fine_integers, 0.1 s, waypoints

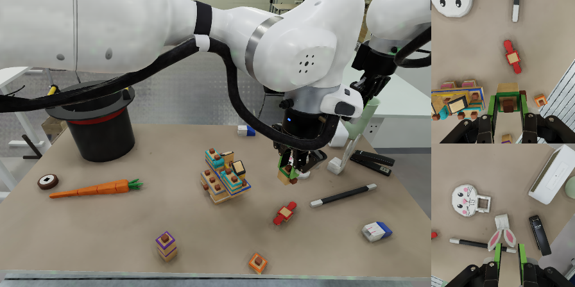R 537 -410 222, 7 2 -100, 47 -88 2, 22. L 329 -169 178, 0 0 -100, -89 -46 0, 31. Camera -64 7 562, 78 -1 -62, -1 -100 1
53745,-41044,22207,-30458,-7556,-1134,2185,32852,-16852,17803,26807,-16366,10,3091

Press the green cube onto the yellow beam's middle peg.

53806,-41014,22259,-30414,-7467,-1057,2176,33949,-15468,18413,28079,-14244,-57,0
